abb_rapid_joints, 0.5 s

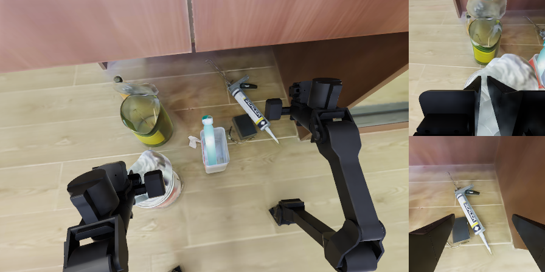R joints -24 71 73 -44 1 0, 322 -376 283, 68 -32 -67, -42 -91 0, 86. L joints -14 76 93 -64 -2 5, 330 156 331, 67 -13 -74, -27 -96 -8, 7. Camera 164 14 828, 31 -16 -94, -47 -88 -1
T_ROB_R: MoveAbsJ [-24.1,70.5,73.1,-44.3,0.8,0.4], vmax, fine, tool0;
T_ROB_R: g_MoveTo 86.0;
T_ROB_L: MoveAbsJ [-14.2,76.4,93.0,-64.0,-2.1,4.9], vmax, fine, tool0;
T_ROB_L: g_MoveTo 7.2;

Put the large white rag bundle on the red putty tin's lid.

T_ROB_L: MoveAbsJ [-17.6,72.4,85.0,-60.1,-4.4,2.1], vmax, fine, tool0;
T_ROB_L: g_MoveTo 0.0;
